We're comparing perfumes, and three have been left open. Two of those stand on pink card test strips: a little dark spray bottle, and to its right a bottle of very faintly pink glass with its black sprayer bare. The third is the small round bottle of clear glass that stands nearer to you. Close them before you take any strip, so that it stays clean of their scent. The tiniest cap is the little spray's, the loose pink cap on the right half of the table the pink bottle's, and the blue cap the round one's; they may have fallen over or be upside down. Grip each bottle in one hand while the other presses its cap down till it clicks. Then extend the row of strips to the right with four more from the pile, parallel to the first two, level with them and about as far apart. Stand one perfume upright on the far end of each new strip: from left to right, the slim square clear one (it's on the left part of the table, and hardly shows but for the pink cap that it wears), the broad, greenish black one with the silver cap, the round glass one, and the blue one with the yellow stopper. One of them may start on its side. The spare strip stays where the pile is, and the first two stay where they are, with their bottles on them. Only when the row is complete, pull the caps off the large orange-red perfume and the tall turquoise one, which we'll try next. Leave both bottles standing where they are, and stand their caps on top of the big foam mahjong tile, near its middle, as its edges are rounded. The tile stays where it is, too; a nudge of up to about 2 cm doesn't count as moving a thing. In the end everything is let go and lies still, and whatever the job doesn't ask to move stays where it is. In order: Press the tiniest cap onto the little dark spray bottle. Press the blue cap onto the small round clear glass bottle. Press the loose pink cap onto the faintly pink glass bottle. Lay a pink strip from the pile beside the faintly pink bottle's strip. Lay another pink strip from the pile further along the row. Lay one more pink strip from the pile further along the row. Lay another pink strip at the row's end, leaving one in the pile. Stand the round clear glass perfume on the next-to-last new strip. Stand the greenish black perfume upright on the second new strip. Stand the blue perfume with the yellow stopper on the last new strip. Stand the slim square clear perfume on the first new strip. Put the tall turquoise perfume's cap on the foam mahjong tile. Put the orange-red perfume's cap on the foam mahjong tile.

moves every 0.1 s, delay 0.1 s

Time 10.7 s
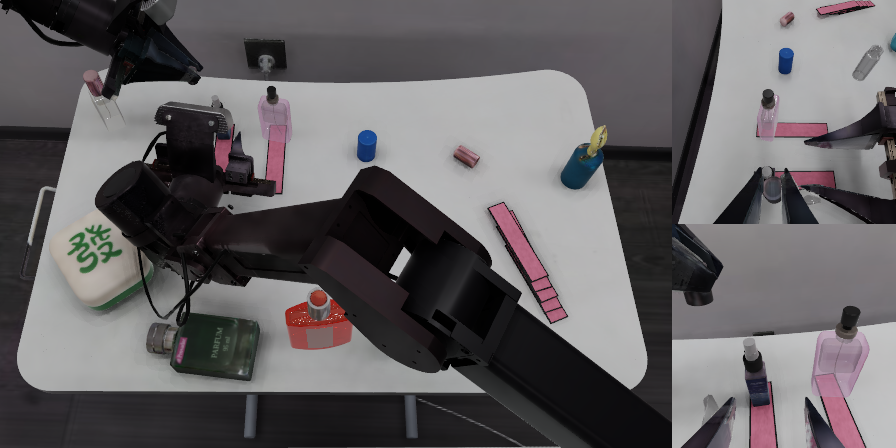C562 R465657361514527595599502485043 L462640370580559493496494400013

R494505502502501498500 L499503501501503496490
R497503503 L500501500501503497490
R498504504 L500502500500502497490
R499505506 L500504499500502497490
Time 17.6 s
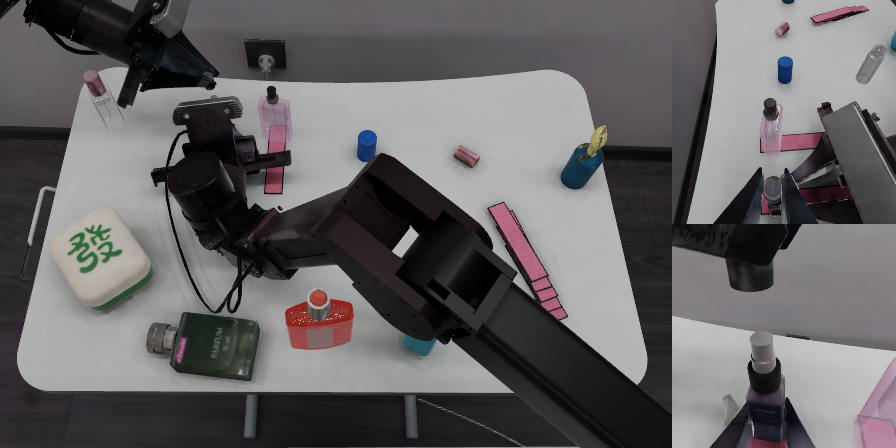C562 R463666372486525596599499514018 L466643371584553491490499401013

L499510500
L499512500
L500512500
L499514500
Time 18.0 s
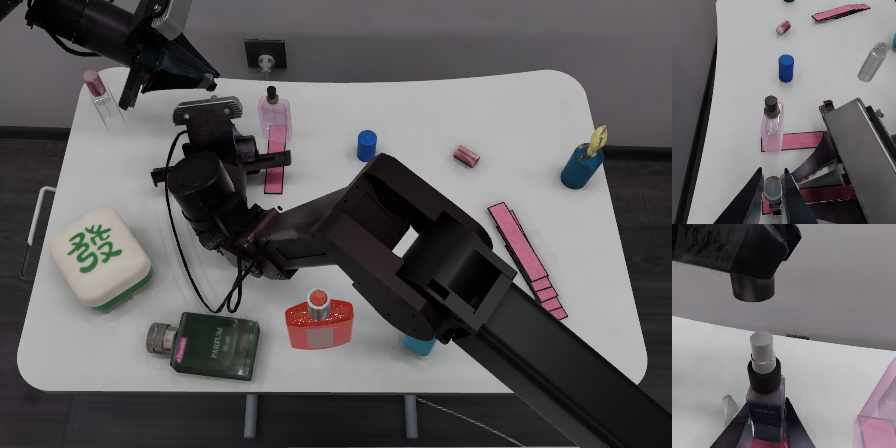C562 R463666372486525596599499514018 L466644372584553491490500401013

L500515499
L500515499
L500513499
L501513499
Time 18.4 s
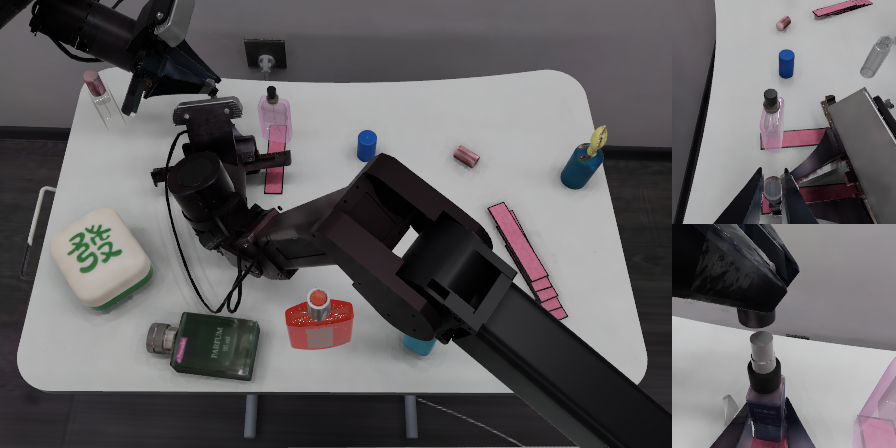C562 R463666372486525596599499514018 L466646372584553491490500401013

L500514498
L499516498
L498515498
L497515498
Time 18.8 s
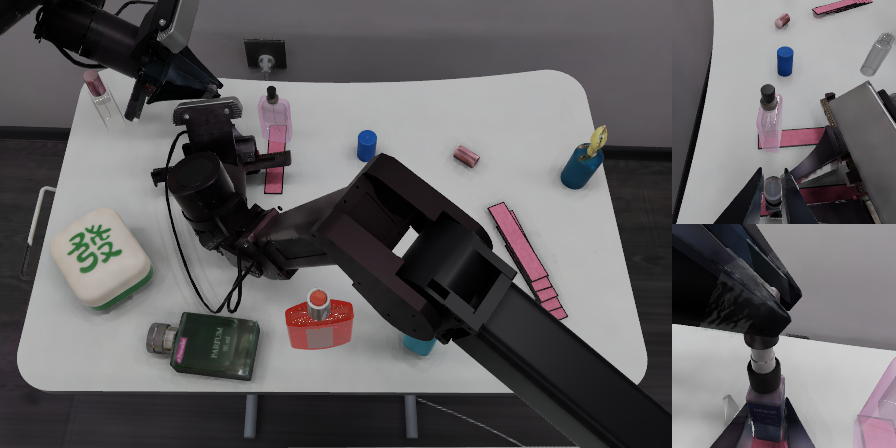C562 R463666372486525596599499514018 L466648371585553491490499401013

L497515498
L497514498
L496516497498500504490
L496518496498500505490
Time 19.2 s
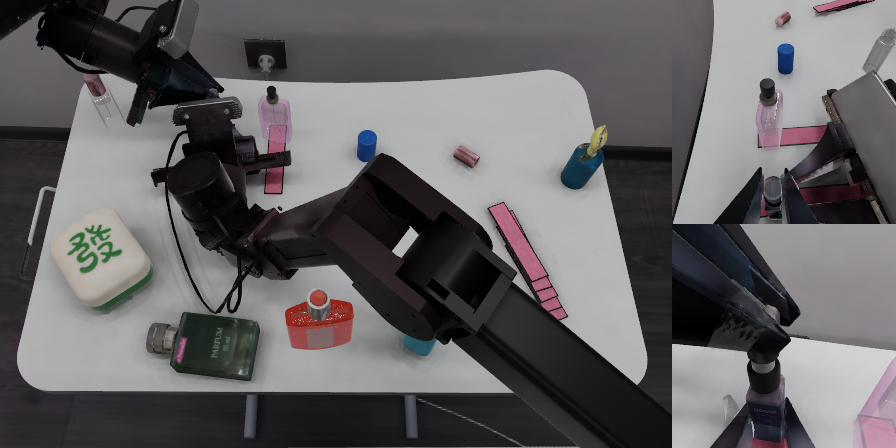C562 R463666372486525596599499514018 L466650371585552491490500401013

L495518496497500505490
L494518496497501506490
L493520495496501507490
L493521495496501507490
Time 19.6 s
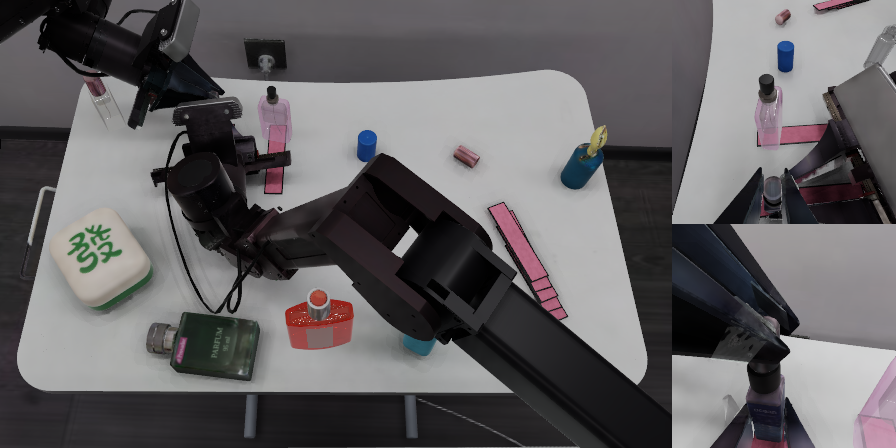C562 R463666372486525596599499514018 L466651371585552491490500401013

L492523494496500508490
L492525493496500508490
L492525493496500509490
L491526493495501510490
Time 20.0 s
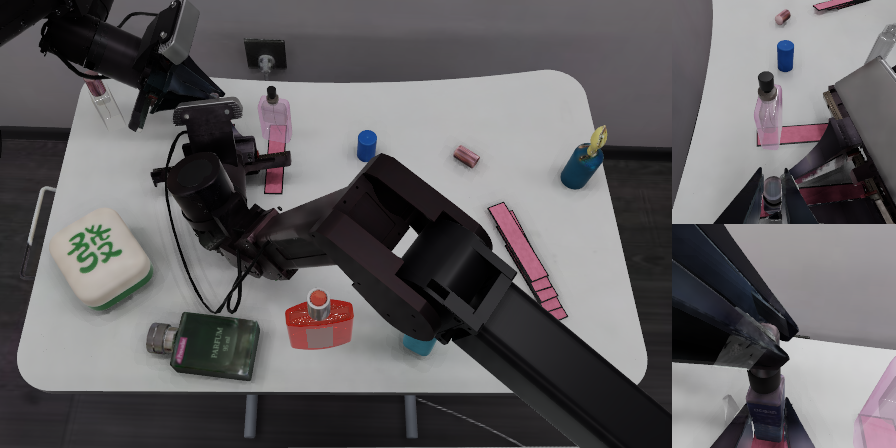C562 R463666372486525596599500514018 L466652371586551491490500401013

L490529492495501511490
L490530491495501511490
L489532491495501511490
L488535490494501513490
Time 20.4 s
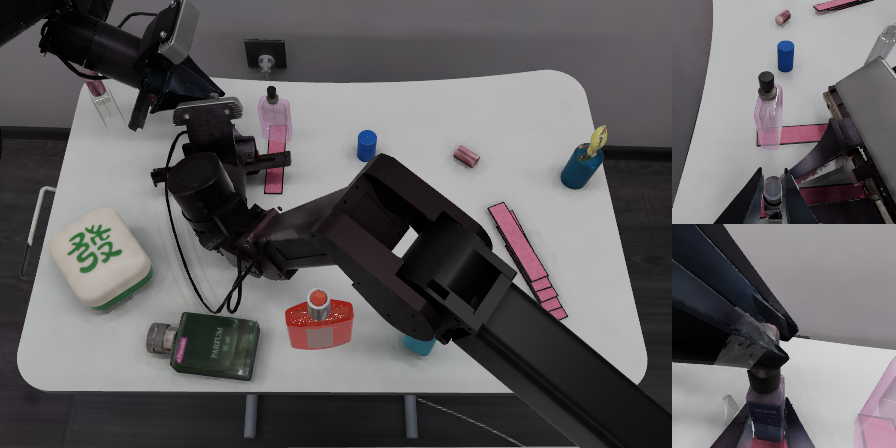C562 R463666372486525596599500514018 L466652371586551491490500401013

L488536490494502513490
L488535490494502513490
L488535490495501513490
L488535490495501513490
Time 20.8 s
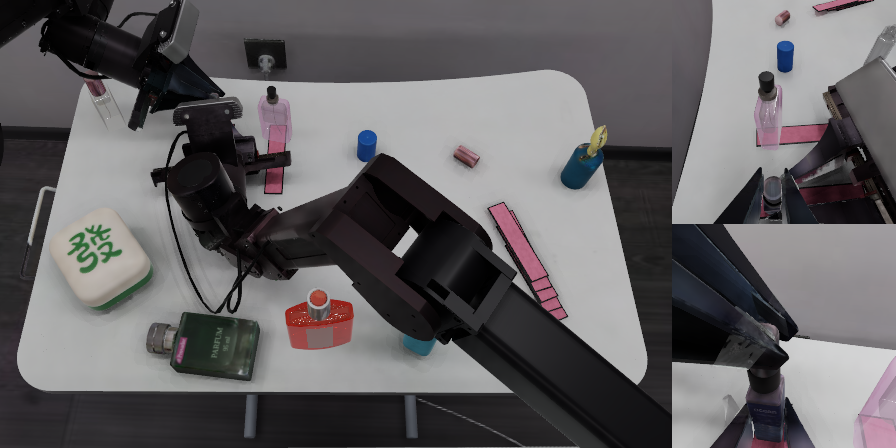C562 R463666372486525596599500514018 L466652371586550491490500401013

L500500500500500500490
hold
L499504499
L499505498
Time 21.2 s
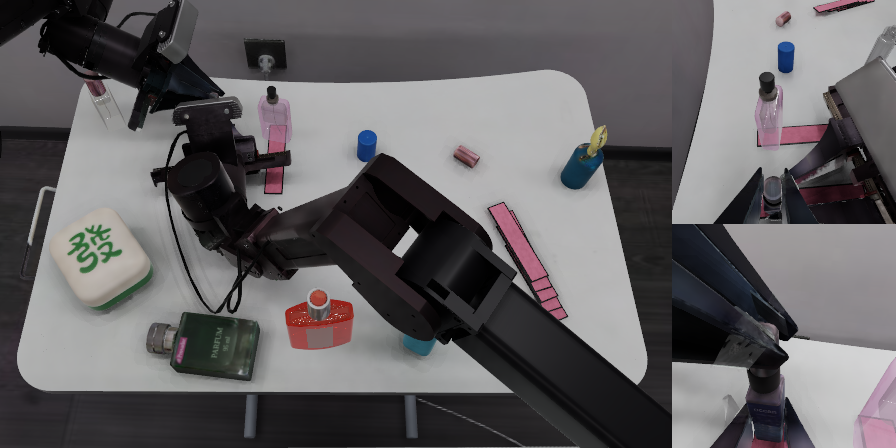C562 R463666372486525596599499514018 L466652371586550491490500400013

L500505498
L500505498
L500506498
L499505499
L499504499
L499504499
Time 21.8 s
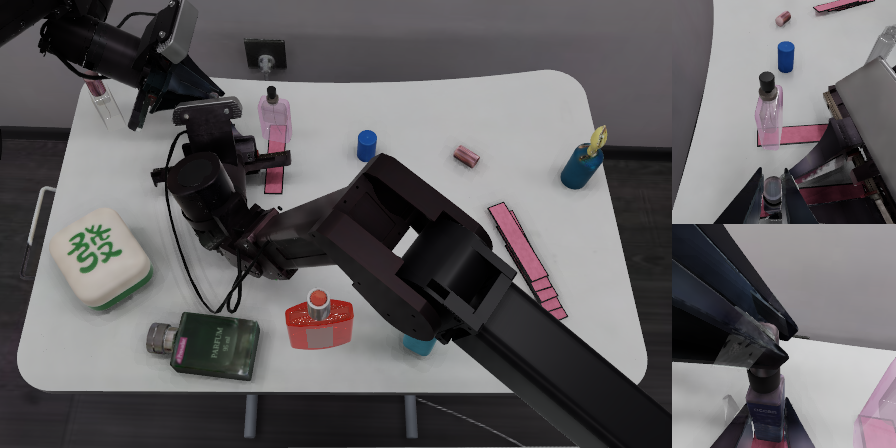C562 R463666372486525596599499514018 L466652371586550491490500401013

R500499500500500500524 L499504499
R500500500500500500524 L500503499
R500500499500499500518 L499503499
L499503499
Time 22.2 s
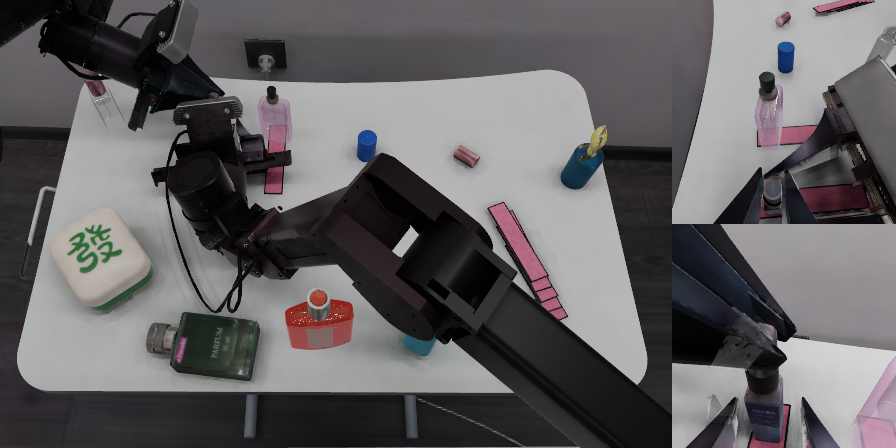C562 R463666372486525596599499514038 L466652371586550491490500400013

L499503499
R498497500 L499503499
R498497500 L499503499
R498498500 L499502499
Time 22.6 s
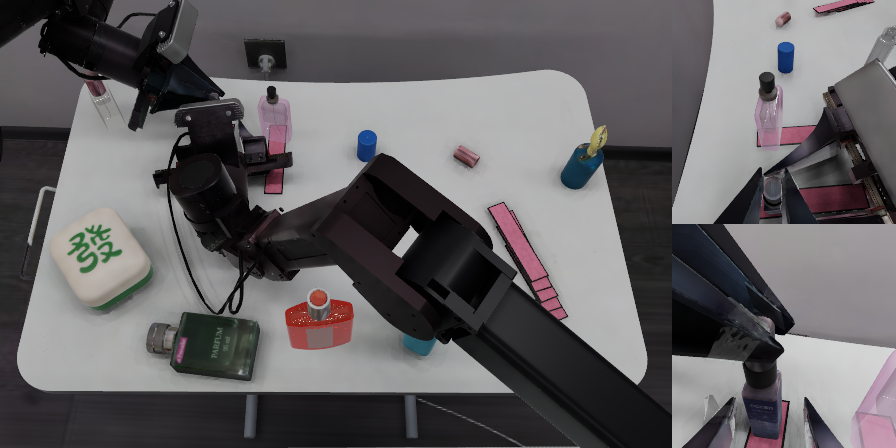C562 R463667372486525596599499515041 L466652371586550491490500400013

R499498500 L499502499
R499497497499505501500 L499502499
R500495493499510501500 L499502500
R500492486499517500500 L500502500
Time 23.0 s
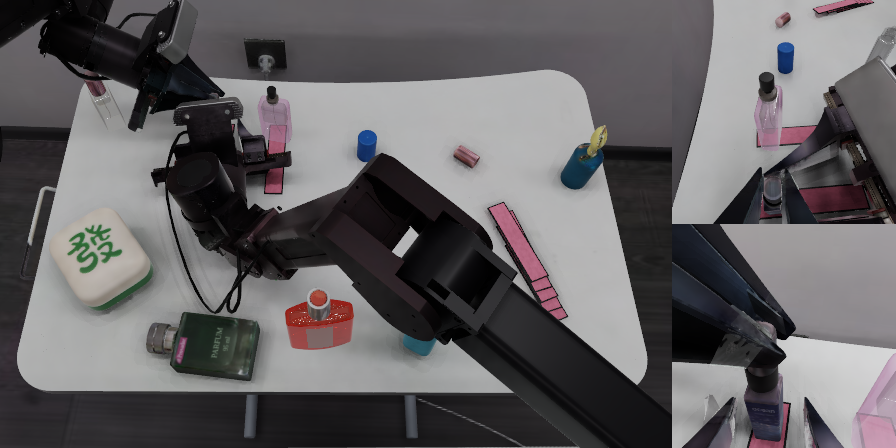C562 R463666372487525596599499514041 L466652371586550491490500400013

R500491481499520500500
R502491481495513497500
R506494483491504494500
R510495487488494494507
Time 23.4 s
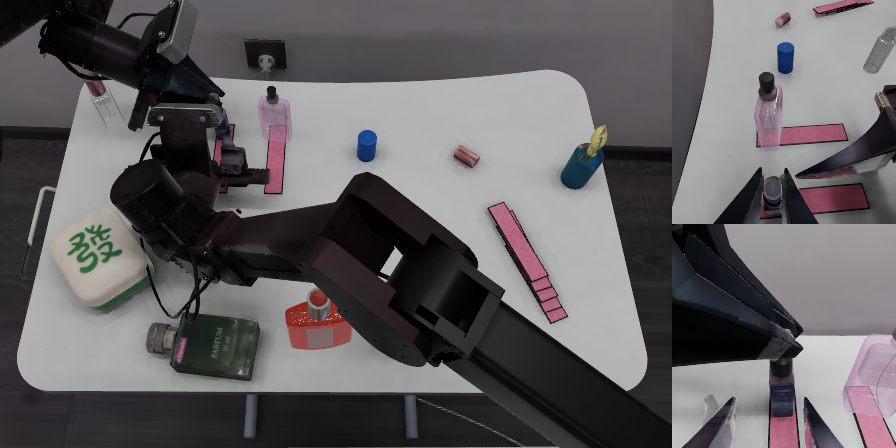C562 R462661365504528596600498496041 L466652371586550491490500400013

R511492489488488496507
R511495487488483496500 L500501500500500501516
R512497486488482495500 L499501500500500500516
R512495487488481495500 L499502500500500500512
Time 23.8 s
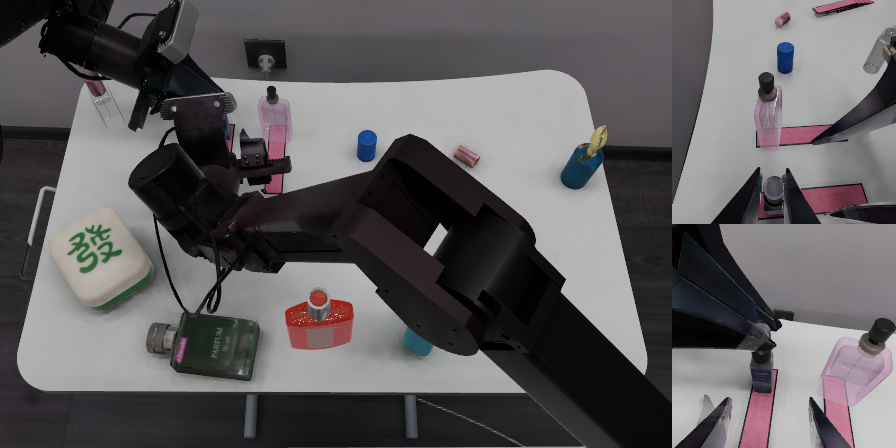C562 R467657361493542590599493511048 L466653371585552490490498401020

R512492488488482495500 L503492502501499496500
R513490491488482495500 L499481504502499495500
R515491492487482494500 L495474505502499496500
R517488494486482493500 L494467500502499495500
